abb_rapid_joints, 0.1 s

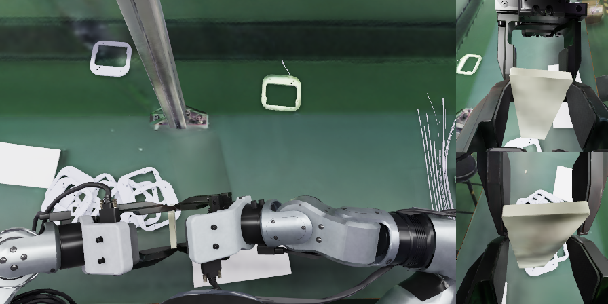R joints -97 -64 49 -40 88 40 18, 171 65 225, -3 86 -50, 98 14 17, 44. L joints -39 78 37 -44 -87 72 -49, 166 74 248, 19 -86 -47, -98 -12 -16, 44. Camera 151 13 700, 26 -3 -97, 3 -100 3
T_ROB_R: MoveAbsJ [-97.1,-64.1,48.7,-39.8,88.0,39.6,18.1], vmax, fine, tool0;
T_ROB_R: g_MoveTo 44.3;
T_ROB_L: MoveAbsJ [-39.3,77.7,37.5,-43.8,-87.2,72.4,-48.9], vmax, fine, tool0;
T_ROB_L: g_MoveTo 44.4;

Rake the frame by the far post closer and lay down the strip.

T_ROB_R: g_MoveTo 4.2;
T_ROB_L: MoveAbsJ [-39.3,77.7,37.3,-43.8,-87.0,72.3,-49.0], vmax, fine, tool0;
T_ROB_L: g_MoveTo 0.0;
